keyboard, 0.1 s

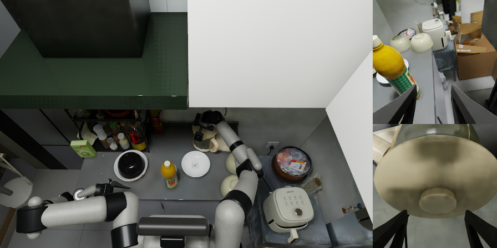R 90 1058 716, 15 92 37, -93 0 37, 65. L -282 1010 318, 96 29 -1, -7 20 -98, 39. Camera 1290, -1 83 56, 100 2 0

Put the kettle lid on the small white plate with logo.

R> f3 x1 L> z2
